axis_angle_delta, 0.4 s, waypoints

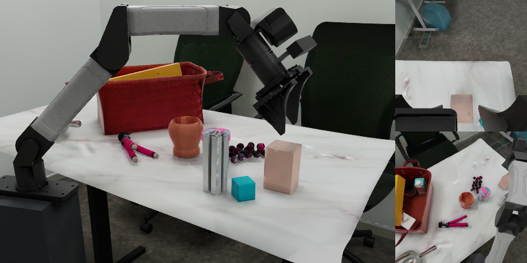R 157 -538 149, -16 -64 -75, -96 26 -2, 74. Camera -736 -593 432, 91 26 -32, 27 -96 -1

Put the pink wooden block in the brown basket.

position: -0.2 -0.3 -6.8; rotation: 0.87 0.49 0.08 1.2; gripper: 7.4
